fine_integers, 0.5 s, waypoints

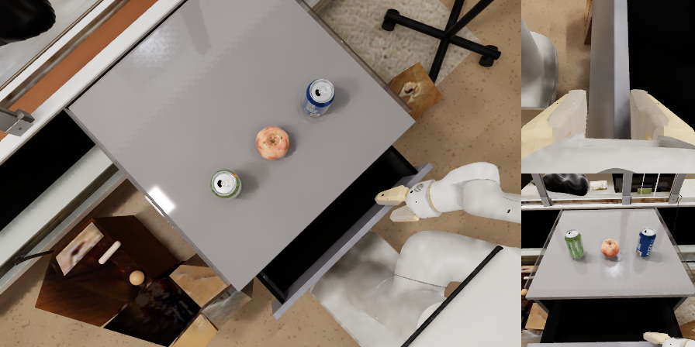R 227 -163 -149, 28 52 -80, 94 0 33, 55. Camera 479 93 1001, 6 -6 -100, -70 -72 0
22732,-16333,-14913,-19209,-21031,-9090,5456

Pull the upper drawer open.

22494,-16951,-12937,-19214,-21053,-9177,6976
